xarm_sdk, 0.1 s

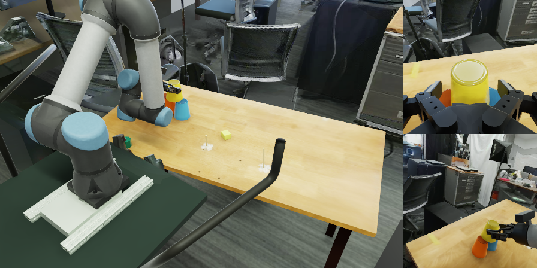R 574 183 147, 86 0 -52, 0 -100 0, 85. Camera -427 -711 909, 64 47 -61, 59 -81 0
arm.set_servo_cartesian([574.3, 182.8, 147.1, 179.8, -58.9, 0.2])
arm.set_gripper_position(846)

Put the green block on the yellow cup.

arm.set_servo_cartesian([565.7, 182.8, 168.7, 179.9, -58.9, 0.0])
arm.set_gripper_position(845)
